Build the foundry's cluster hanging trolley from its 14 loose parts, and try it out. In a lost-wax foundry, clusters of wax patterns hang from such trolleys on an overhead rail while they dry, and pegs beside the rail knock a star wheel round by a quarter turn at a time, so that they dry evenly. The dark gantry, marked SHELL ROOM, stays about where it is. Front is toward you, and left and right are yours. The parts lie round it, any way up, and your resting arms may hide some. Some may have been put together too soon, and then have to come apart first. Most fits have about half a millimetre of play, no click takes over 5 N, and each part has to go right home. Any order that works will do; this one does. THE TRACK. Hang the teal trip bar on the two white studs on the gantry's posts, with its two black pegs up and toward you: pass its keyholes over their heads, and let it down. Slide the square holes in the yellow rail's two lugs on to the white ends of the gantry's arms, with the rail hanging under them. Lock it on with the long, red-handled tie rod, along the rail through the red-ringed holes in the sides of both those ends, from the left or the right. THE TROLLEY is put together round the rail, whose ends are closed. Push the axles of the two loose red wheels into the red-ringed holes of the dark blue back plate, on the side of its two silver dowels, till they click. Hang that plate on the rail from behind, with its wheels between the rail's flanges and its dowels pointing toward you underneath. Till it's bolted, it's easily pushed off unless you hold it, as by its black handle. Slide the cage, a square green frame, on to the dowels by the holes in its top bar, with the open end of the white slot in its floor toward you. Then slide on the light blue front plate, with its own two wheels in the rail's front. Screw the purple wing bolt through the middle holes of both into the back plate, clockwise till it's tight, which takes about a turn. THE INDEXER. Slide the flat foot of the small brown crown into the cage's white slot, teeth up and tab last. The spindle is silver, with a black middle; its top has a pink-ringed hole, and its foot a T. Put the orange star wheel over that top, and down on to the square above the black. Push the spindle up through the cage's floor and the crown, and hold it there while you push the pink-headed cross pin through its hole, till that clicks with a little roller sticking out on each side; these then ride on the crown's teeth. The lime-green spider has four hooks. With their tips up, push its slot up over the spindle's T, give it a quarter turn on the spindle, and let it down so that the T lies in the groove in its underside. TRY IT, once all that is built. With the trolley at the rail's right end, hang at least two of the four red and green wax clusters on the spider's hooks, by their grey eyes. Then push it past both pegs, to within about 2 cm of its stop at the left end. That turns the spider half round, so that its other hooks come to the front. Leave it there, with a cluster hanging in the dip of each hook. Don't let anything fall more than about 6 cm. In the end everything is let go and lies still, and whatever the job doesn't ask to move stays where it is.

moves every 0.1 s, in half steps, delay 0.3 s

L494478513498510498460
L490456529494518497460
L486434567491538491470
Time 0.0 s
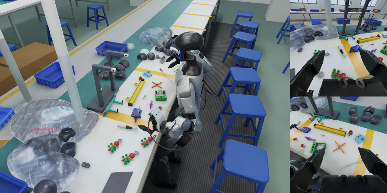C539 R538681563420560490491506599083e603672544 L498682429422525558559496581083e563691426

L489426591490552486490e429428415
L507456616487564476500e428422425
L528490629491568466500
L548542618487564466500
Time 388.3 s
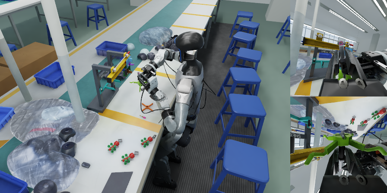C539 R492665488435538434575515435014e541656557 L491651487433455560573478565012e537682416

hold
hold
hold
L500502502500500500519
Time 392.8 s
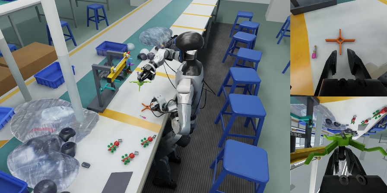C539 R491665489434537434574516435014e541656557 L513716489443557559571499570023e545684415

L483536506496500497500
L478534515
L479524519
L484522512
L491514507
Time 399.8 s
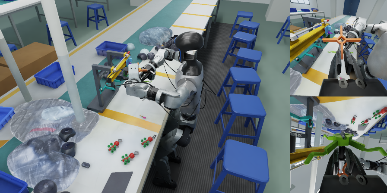C539 R491665489434537434574516435014e541656557 L490647478508524597599490494006e529635413

L503512505
L503512505
L503512505
L503512507
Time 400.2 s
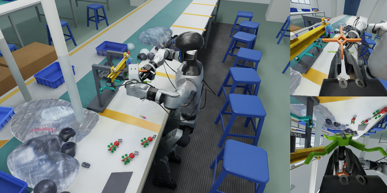C539 R491665489434537434574516435014e541656557 L490648478508524597599491494006e529635413

L503514505
L503514505
L503514505
L503514505
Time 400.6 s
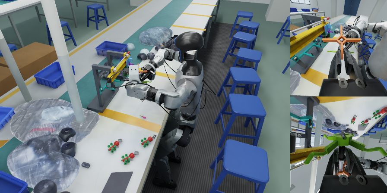C539 R491665489434537434574516435014e541656557 L490650479508524597599490494006e528635413

L503514505
L503514507
L503514507
L503514507
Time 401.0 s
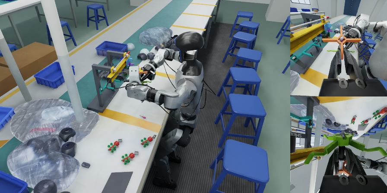C539 R491665489434537434574516435014e541656557 L491652480508523597599490494006e528635413

L503514505
L503516505
L503516505
L505516507
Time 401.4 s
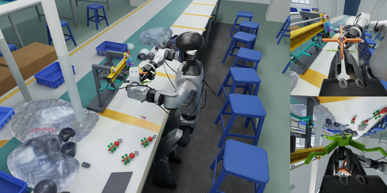C539 R491665489434537434574516435014e541656557 L491653480508523597599490494006e528635413

L505514507
L505514507
L503514505
L503512505
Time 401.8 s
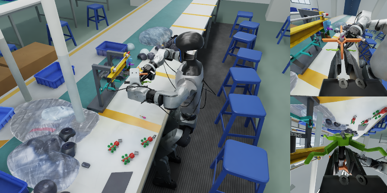C539 R491665489434537434574516435014e541656557 L491655481508523597599490494006e527636413

L504508503
L502506502
L502504500
L502504500
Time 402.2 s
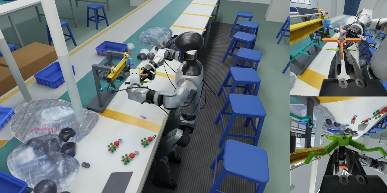C539 R491665489434537434574516435014e541656557 L491657482508523597599490494006e527636413

L502504500
hold
hold
hold
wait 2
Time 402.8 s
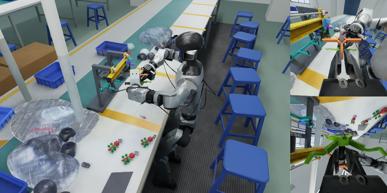C539 R491665489435537434574516435014e541656557 L492657482508524597599489494006e527636413

hold
L500502500
L500506502
L500510502
L500506502
L500506502
L500508502
L502506502
L502506502
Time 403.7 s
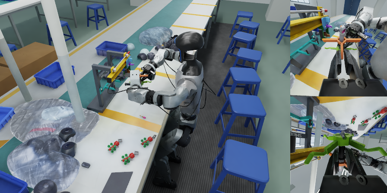C539 R491665489435537434574516435014e541656557 L492658482508524597599489494006e527636414

L502508502
L500506502
hold
hold
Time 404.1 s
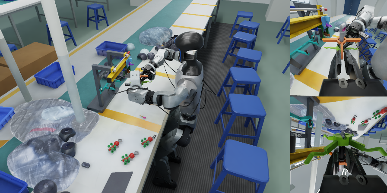C539 R491665489435537434574516435014e541656557 L492660483508524597599489494006e526636414

hold
hold
L500502500
L500504500
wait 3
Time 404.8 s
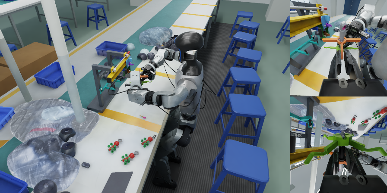C539 R491665489434537434574516435014e541656557 L492660483508524597599489494006e526636414

hold
L500502500498498498515
L500502500498498498515
L502500500498500498512
hold
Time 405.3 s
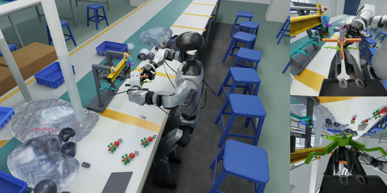C539 R491665489434537434574516435014e541656557 L492661483508523597599490494008e526636414

hold
hold
hold
hold
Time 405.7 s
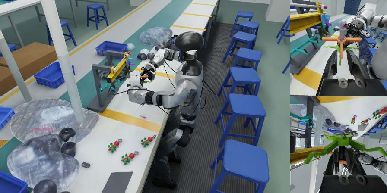C539 R491665489434537434574516435014e541656557 L492661483508524597599489495020e526636414

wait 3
L497496481
L495492463
L496488447
L498490441
L503520436490486497500
L506552430484474496500
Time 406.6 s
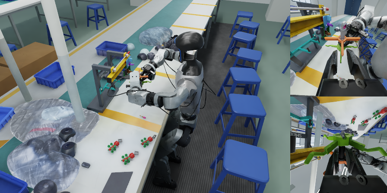C539 R491665489434537434574516435014e541656557 L491660479507523597599489496020e528637412

R498514516496504501490 L517598440475456494506
R494530529492506503490 L521628453469448493506
R487548551489510506490 L533644481465444493500
R484550558486510512490 L540644504465444493500
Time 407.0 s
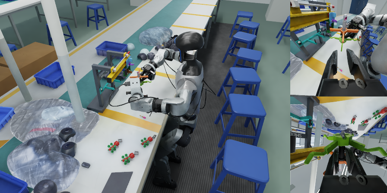C539 R491665489435537434574515435014e542657558 L490663466494527596599488509021e536641407

R480554566484512514490e550440531 L551644526467444493500
R483560564484510514490 L555640536469444493500
R491572559477508507490 L557632541473446492500
R496594570478512499490 L562628535475448488500
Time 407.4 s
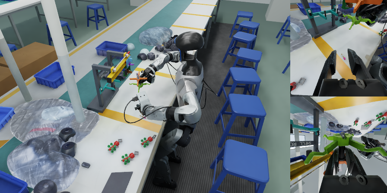C539 R489674498430532436570511429014e550660561 L493687461461545580588490547025e548648403

R490598583480516497490 L564612519480458483500
R483580578484514502490 L575604513481472477500
R475562573485512506490 L556562506484490486500
R471552573487512506490 L535528507493500493500
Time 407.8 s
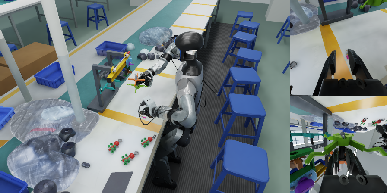C539 R486687510424519439563506423014e549652562 L497708468435554553563500578025e545659404

R473534561491510507490 L523508505497506495500
R476522551493510507490e486528484 L519502507501504496500
R487510533495506505490e487510490 L519502507501504496500
R497510518 L519500509503504496500
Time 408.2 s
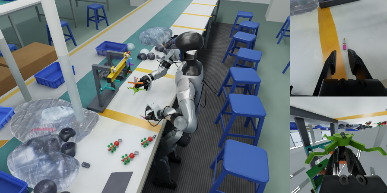C539 R483697519421514440560500420014e548660560 L501716468434561545558503582025e548668406

R502506512 L513500508
R501504506 L509498505
R499504506 L504498503
R499504506
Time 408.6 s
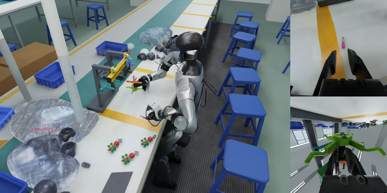C539 R481698523419509442558499419014e546664558 L503716468435562545559502581025e548668406

R499502504
hold
hold
hold
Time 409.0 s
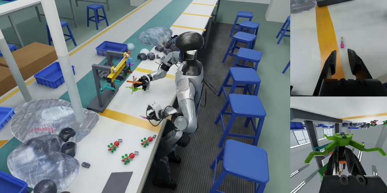C539 R481699523419509442558499418014e546664558 L504716468436561546559502581025e548668406

L497514506
L495528509502502500500
L486536514
L480536515
L480528515
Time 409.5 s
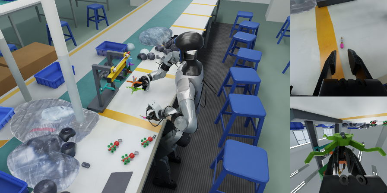C539 R481699523419510442558499418014e546664558 L503716469435561546559501581025e548669406

L487526508
L495516503
L498508502
L500504500498500498475
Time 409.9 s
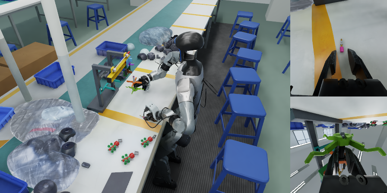C539 R481699524419510442558499418014e546664558 L499722472436560547559500580025e547676409

L498502500500500500475
L498502500500500500488
L498500500500500500492
L500500500500500500492
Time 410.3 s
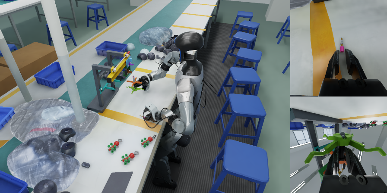C539 R481699524419510442558499418014e546664558 L499723472436561547560501580009e547677410

L500500500500500500492
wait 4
L500486500
L500472500
L496444514497504506492
L490424525492506511492
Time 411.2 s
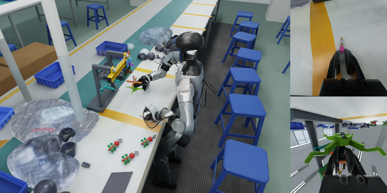C539 R481699524419510442558499418014e546664558 L499723472436561547560501580009e546676410

L482406552484514524492
L478402570477520531492
L480404580473524536492
L487416577467526534492
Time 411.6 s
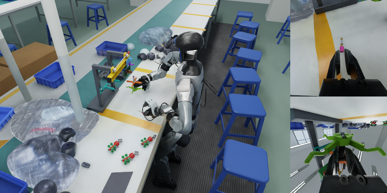C539 R481699524419510442558499418014e546664558 L496710477433557547562510578009e538676413

L485422575465526533492
L480424572463524533492
L476424571463522533492
L471422573463520533492
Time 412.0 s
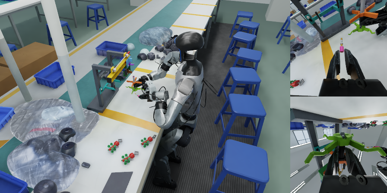C539 R481699524419510442558499418014e546664558 L491691491426545550566533567009e520679426

L465432572469516530492e449394575
L461444571474512525492
L463472557484504512492
L463484547495498507492
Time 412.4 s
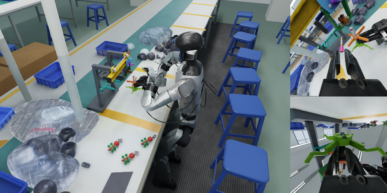C539 R481699524419510442558499418014e546664558 L487675506425536555564560548009e503666444

L471492522e498480514
L478486511503496505492e497480504
L488486502
L493486505
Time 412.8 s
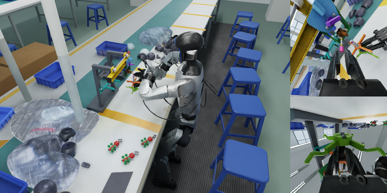C539 R481699524419510442558499418014e546664558 L482672516425537555562569538009e500657453

L493484503
L493484503
L494486501
L496490501
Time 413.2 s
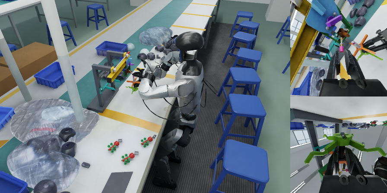C539 R481699524419510442558499418014e546664558 L481671516425537555561569538009e500655453

L496492501
L498494500
hold
hold
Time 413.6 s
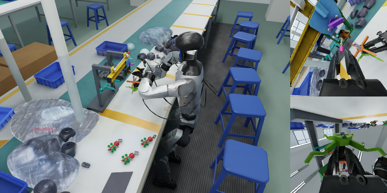C539 R481699524419510442558499418014e546664558 L481670516424536555561569539009e500655453

hold
hold
hold
R489502506
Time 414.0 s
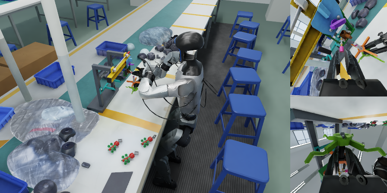C539 R481699524419510442558499418014e546664558 L480669516424535555560569540009e500655453

R478502513500498502490
R467500519
R462498523497500506490
R462500523
R460498523495502505490
R462496523495504505490
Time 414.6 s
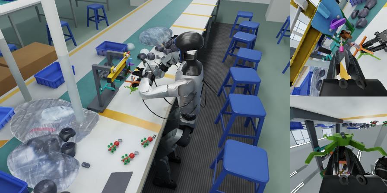C539 R477699525420509441560500420014e545666556 L481670516424535555560569540009e500655453

R467496521495504505490
R479496521497506504490
R490498515
R497498510
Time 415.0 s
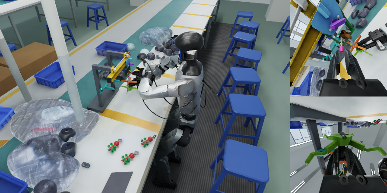C539 R471700526421506439561500421014e542670552 L481670516424535555560569540009e500655453

hold
hold
hold
hold
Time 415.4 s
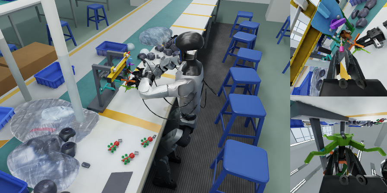C539 R469699528420504441559500420014e541671550 L481670516424535554560569540009e500655453

hold
hold
hold
R500498498
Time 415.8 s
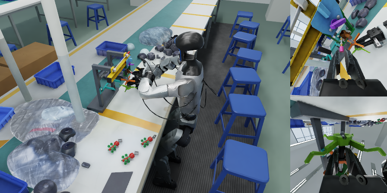C539 R469699529419504441559500419014e541671550 L481670516424535554560569540009e500655453

R500496498
R500494498
R498494498
R498492498
R501490496
R500492498
R501490496
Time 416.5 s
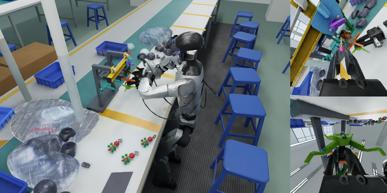C539 R469698529419503442558498419014e541670551 L481670516424535554560569540009e500655453

R500490498
R501490496
R501492496
R501490496
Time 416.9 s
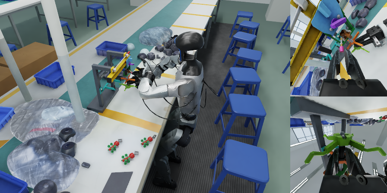C539 R469697529418503442558498418014e541669552 L481670516424535554560569540009e500655453

R501490496
R501490496
R501490496
R500488498
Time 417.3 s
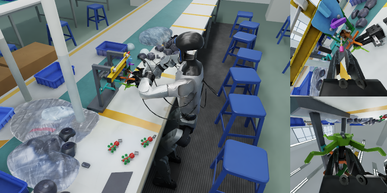C539 R469695529419504442558498418014e541668553 L481670516424535554560569540009e500655453

R500490498
R500492498
R500490498
R500488498
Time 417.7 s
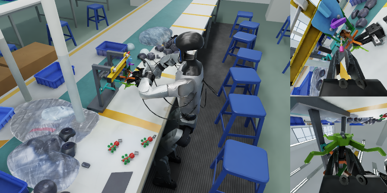C539 R469693529419504442558498419014e542666554 L481670516424535554560569540009e500655453

R501490496
R501490496
R500490498
R500488498
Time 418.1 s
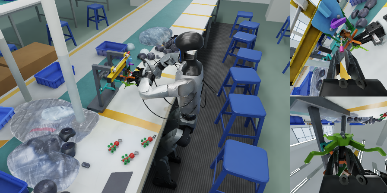C539 R469692529419504442558498419014e542665555 L481670516424535554560569540009e500655453

R500490498
R501488496
R501488496
R501486496
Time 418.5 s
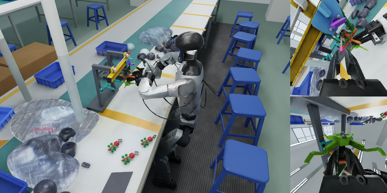C539 R469691529419504442558498419014e542663556 L481670516424535554560569540009e500655453

R500490498
R500490498
R500488498
R500486498
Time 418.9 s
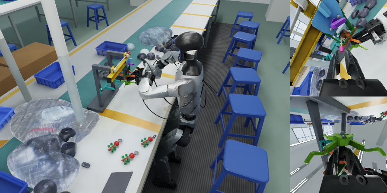C539 R469689529419504442558498418014e542662556 L481670516424535554560569540009e500655453

R500488498
R500494498
R500496498
R498496498
